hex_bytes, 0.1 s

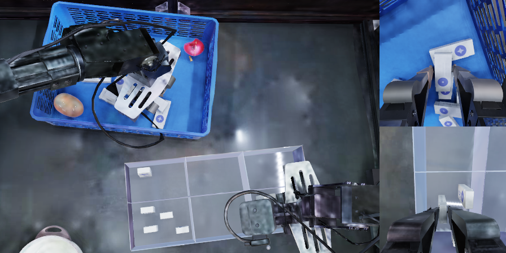R 192 666 11, -14 99 -2, -13 0 99, 9. L -39 701 231, 1 100 -1, -52 0 -85, 26. Camera 729, 4 97 24, 100 -4 0

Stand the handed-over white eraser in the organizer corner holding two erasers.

800800800800800800B7A7FD7FC806800800800FFF
